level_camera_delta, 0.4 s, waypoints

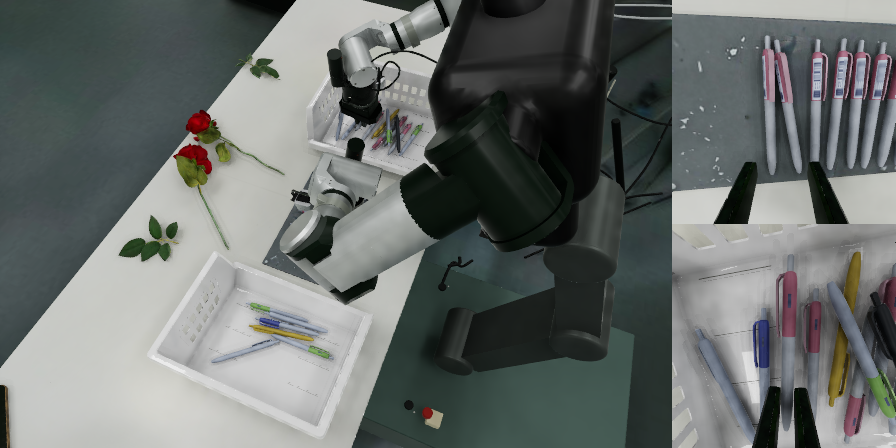R 73 967 979, 10 98 15, 85 -1 -52, 10. L 6 961 621, -8 99 14, 38 -10 92, 45. Camera 1007, 0 84 55, 100 0 0

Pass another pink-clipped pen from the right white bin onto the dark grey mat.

R500500500500500500490 L505430527543497469501
